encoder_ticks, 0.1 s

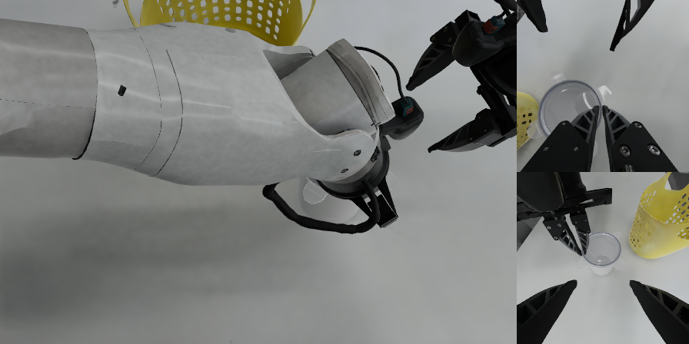R joints -22 -38 28 -74 19 9 88, 456 -194 186, -10 57 -82, 98 18 0, 82. L joints -22 -83 33 -95 -125 39 14, 393 -115 145, 15 -31 -94, -90 -44 0, 5. Camera 98 11 809, 42 -1 -91, -2 -100 0
1800,1611,2363,1203,2261,2149,3053,82,1799,1100,2421,970,622,2490,2207,5

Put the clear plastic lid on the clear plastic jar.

1800,1611,2363,1203,2261,2149,3053,82,1796,1094,2433,972,622,2480,2204,0
